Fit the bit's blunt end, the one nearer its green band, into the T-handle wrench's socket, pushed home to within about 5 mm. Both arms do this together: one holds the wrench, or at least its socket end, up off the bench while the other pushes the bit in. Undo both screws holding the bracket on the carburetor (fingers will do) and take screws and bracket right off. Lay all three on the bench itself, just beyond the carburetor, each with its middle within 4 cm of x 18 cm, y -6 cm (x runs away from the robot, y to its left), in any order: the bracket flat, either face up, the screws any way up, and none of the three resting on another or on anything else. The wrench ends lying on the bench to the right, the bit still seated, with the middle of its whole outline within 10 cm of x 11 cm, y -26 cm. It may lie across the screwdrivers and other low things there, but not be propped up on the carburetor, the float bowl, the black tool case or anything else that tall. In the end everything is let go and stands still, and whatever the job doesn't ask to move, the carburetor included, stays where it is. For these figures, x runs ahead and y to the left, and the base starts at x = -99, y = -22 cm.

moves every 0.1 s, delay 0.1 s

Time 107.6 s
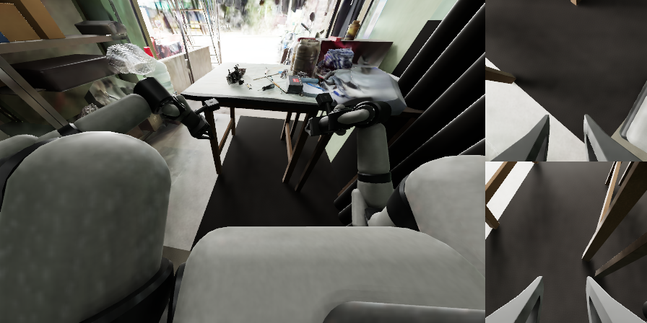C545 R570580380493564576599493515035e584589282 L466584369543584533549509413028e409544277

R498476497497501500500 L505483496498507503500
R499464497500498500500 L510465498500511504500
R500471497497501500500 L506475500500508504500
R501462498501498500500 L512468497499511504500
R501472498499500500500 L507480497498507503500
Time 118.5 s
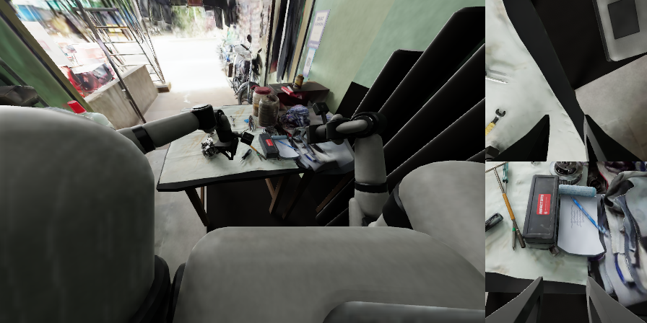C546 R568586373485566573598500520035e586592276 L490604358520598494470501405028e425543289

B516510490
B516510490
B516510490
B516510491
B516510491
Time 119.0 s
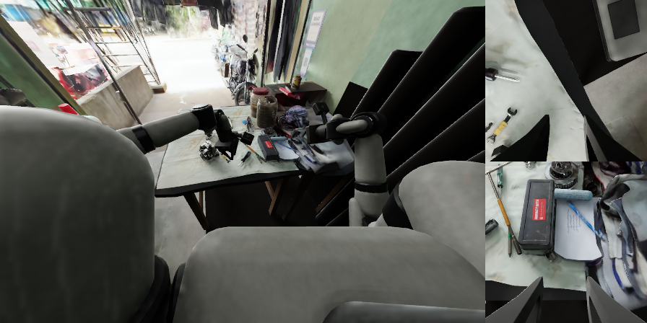C545 R571590375486566574598500519035e588597278 L492608361520598494469501405028e427548293

B516510491
B516510490
B516510490
B516510490
B516510491
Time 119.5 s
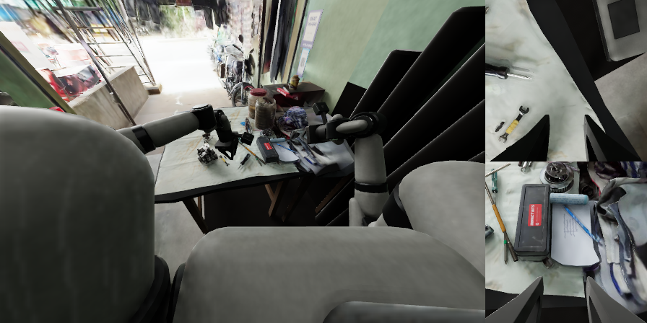C546 R571586374485566573598500520035e589593277 L493604359520598494470501405028e428543290

B516510491
B516510491
B516510491
B516509490
B516509490
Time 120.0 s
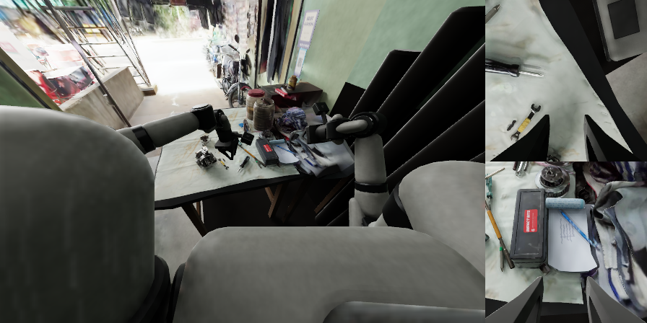C546 R568585374485566573598500520035e587592278 L490604359520598494470501405028e426543290

B516510490
B516510491
B516510491
B516510490
B516510490
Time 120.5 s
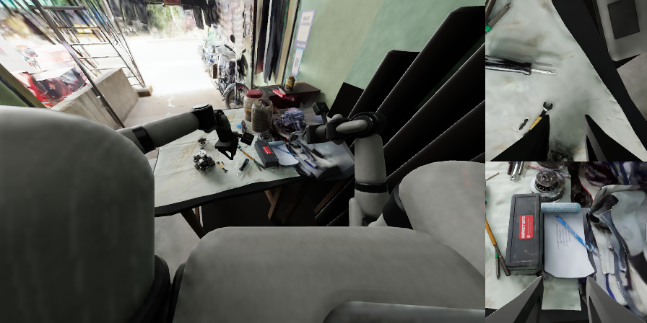C546 R568585374486566574598500519035e585592277 L490603360520598494469501405028e424542291

B516510490
B516510491
B516510491
B516510491
B516510491
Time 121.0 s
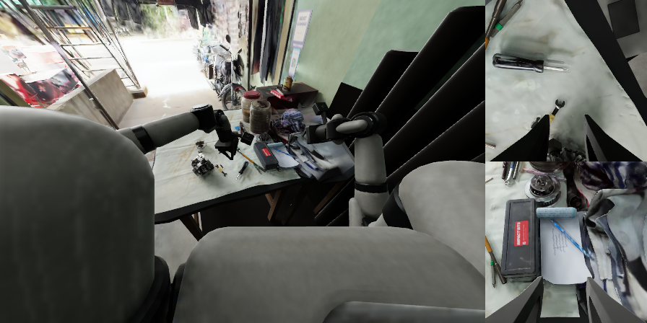C545 R574586376485566573598500520035e592593279 L495604361520598494470501405028e431543291

B516510490
B516510490
B516510491
B516510491
B516510491
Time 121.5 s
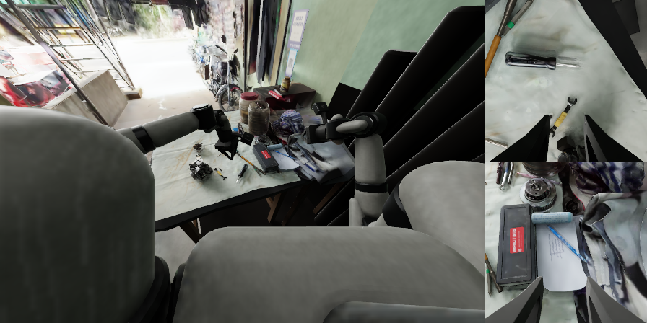C546 R569584373485566573598500520035e587591277 L490603359520598494470501405028e426542290

B516510491
B516510490
B516510490
B516510490
B516510490
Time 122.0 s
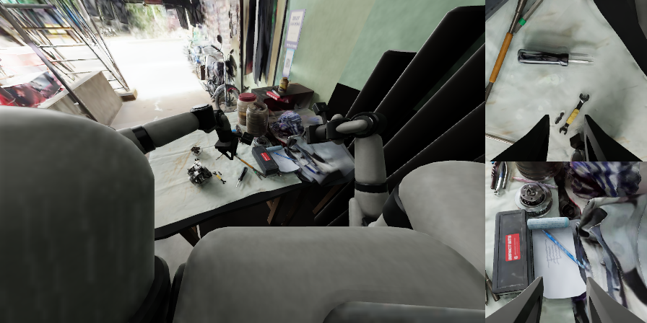C546 R567586375486566574598500518035e584593278 L489604361520598494469501405028e423543293

B516509491
B516509491
B516509491
B516509491
B516509490
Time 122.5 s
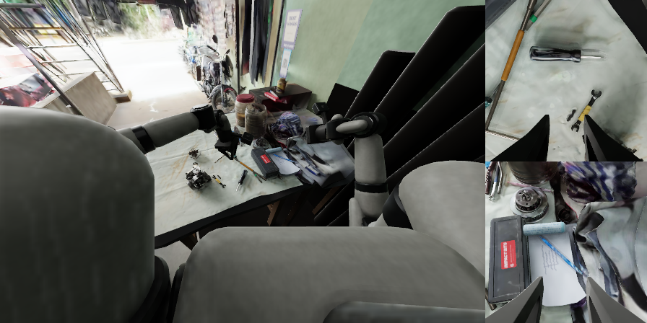C546 R568586372486566574598500519035e585593275 L489604358520598494469501405028e424544289

B516509490
B516509490
B516509491
B517509491
B517508491
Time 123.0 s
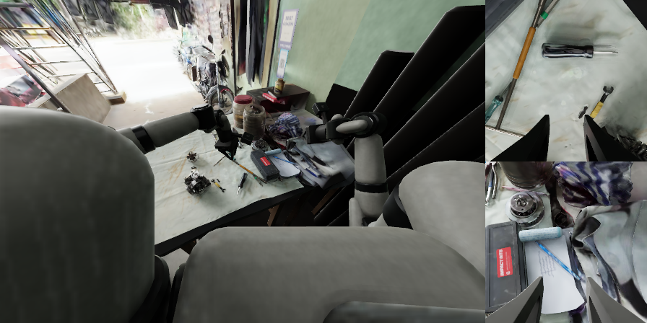C546 R570587372485566573598500520035e588594275 L491605357520598494470501405028e427544288

B517508491
B517508490
B517508490
B517508490
B517508490
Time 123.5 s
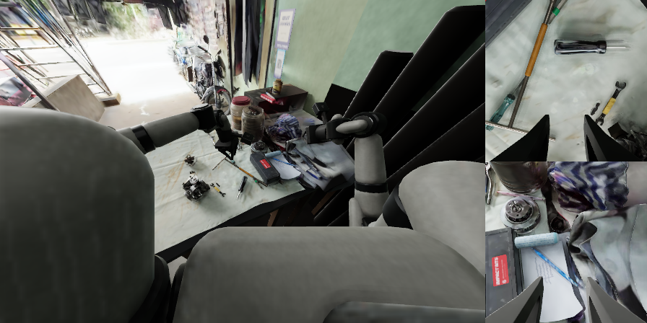C546 R567586372485566573598500519035e584593275 L488604357520598494470501405028e423543288

B517508491
B517508491
B517509491
B517509491
B516509490
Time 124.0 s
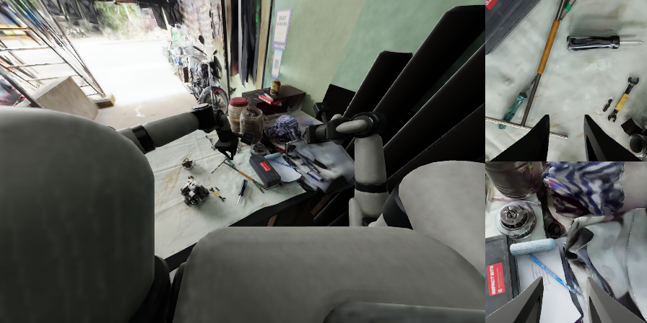C546 R568586371485566573598500520035e586593274 L490605356520598494470501405028e425544286

B517508490
B517508490
B517508491
B517508491
B517508491
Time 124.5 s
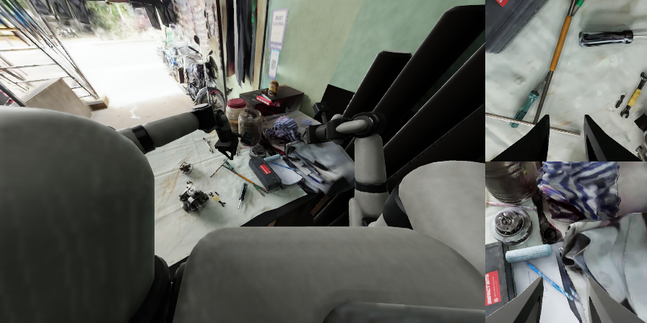C546 R569584373486566574598500519035e586591276 L491603359520598494469501405028e425542291

B517508491
B517508490
B517509490
B517509490
B517509491
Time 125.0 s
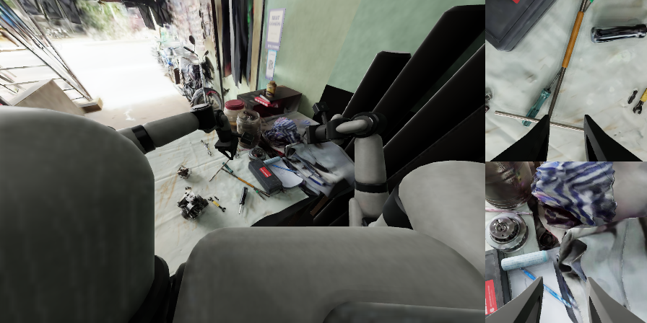C545 R566585373485566573598500520035e584592276 L487603358520598494470501404028e423542289

B517508491
B517508491
B517508490
B517508490
B517508490
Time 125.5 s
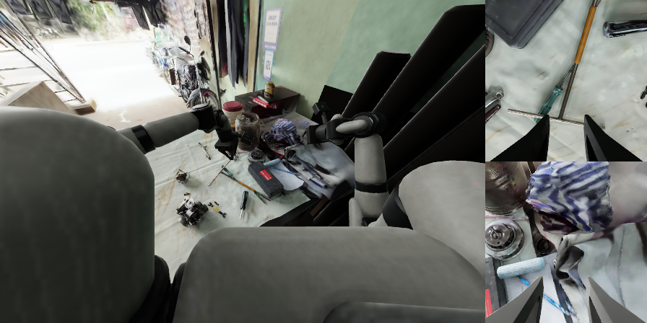C546 R566590371485566573598500520035e584597274 L488608356520598494470501405028e423548287

B512506493
B508504496
hold
hold
hold
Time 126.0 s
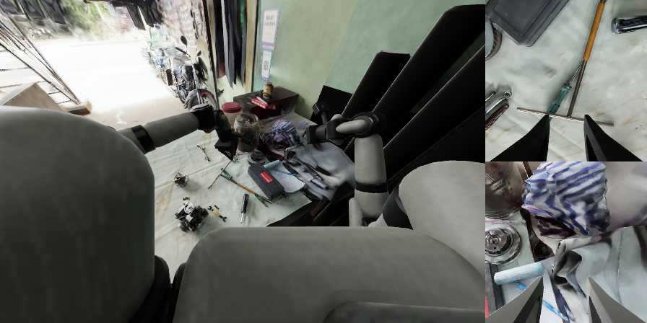C546 R569590374484566573598500521035e588598277 L490609359520598495471501404028e426548289

hold
R496506491499497499490 L503507496500503500500
R491514481497494498490 L506515491500505499500
R487522473495491498495 L508522486499507499500
R484523472495490499500 L508522487500507499500
R486522474496490499500 L507518490501506499500
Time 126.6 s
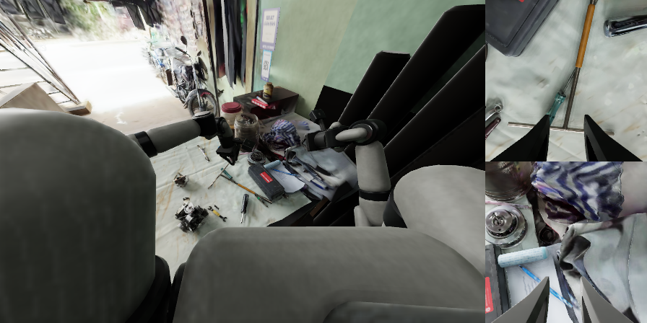C546 R566596367481570569596498528025e591598272 L492615355520598492464499407028e426550288

R485521474496490499500 L508519490501507499500
R486522472495490498500e521492477 L508521488500507499500e501504499
R484521472495490499500e533478478 L509521488500506498500e502504500
R487522472495491498500 L508518492501505498500
R491523472495492496500 L507518494501505499500
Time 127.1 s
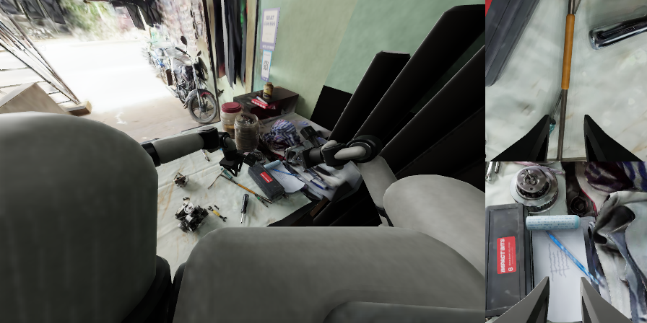C546 R558607355471574561590500544025e604591261 L495626349520597489454500411028e427554288

R493521471495491495500 L507517492500505499500
R493516472495491496500e535409509 L508513493500504498500
R498513477496492494500 L506511497501503498500
R498509484499494496500 L504513497
R495507488500495498500e503480504 L504512497
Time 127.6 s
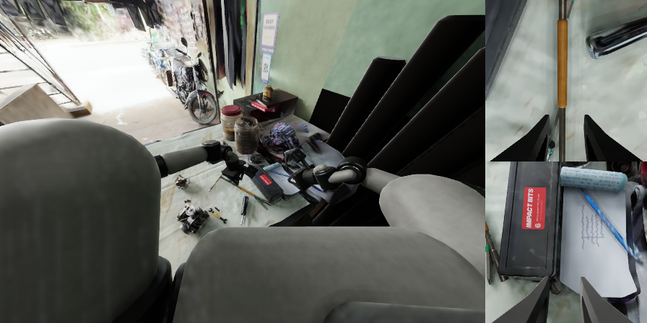C546 R554620339467580550583500555025e622559257 L498635345521597488447500415028e429556287

R496506490499495498500 L504509499
R495503493499496499500 L504507501
R495504492499496500500 L503507501
R496503493499497500500 L503506501
R497501495499498500500 L503505500
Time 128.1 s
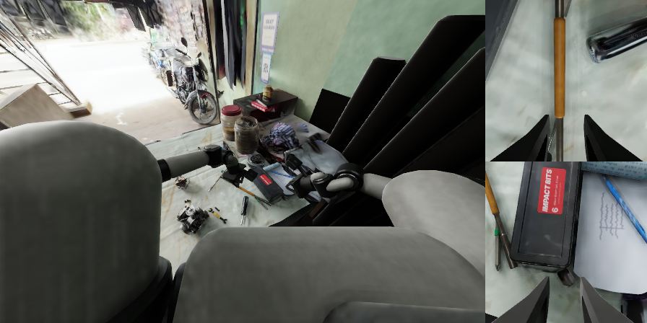C546 R552624333466582546580499561025e622555258 L499639344521597487447500415028e430559287

R496501496500498500500 L503504500
R496502495500497500500e500490504 L503504500
R495502494499497500500e500489504 L503505501
R500498501 L503503501
R502496504 L503501500
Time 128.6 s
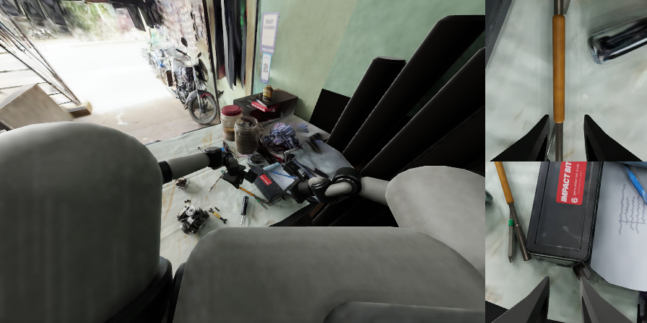C546 R549626330464583543577500564025e622553258 L498642344521597487447500415028e431560287

R501498501 L503499501
R501498501 L503499501
R500498501 L503499501
R500498501 L503499500
R500498501 L502499500
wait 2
